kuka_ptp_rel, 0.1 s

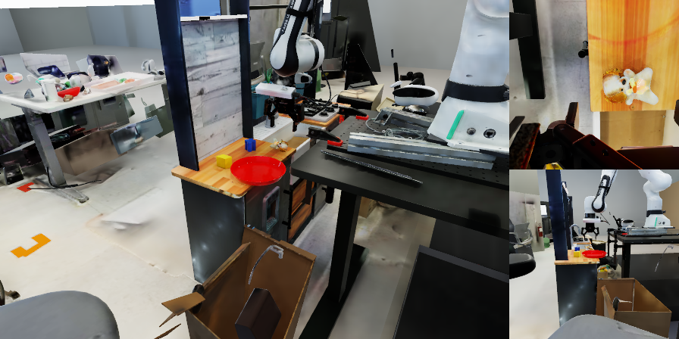R joints 12 41 -10 -125 21 164 72, 528 -3 90, 0 -1 -100, 100 6 0, 88. Camera -6 917 488, 52 -71 -47, -81 -58 0

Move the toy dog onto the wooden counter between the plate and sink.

END
